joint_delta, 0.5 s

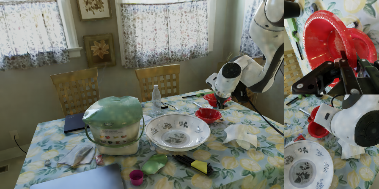R joints -28 24 -18 -117 -112 174 40, 446 491 147, 59 34 -73, -63 -37 -68, 14. Camera -537 146 614, 68 63 -37, 66 -75 -7

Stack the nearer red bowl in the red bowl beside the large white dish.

R480586545575448517548499
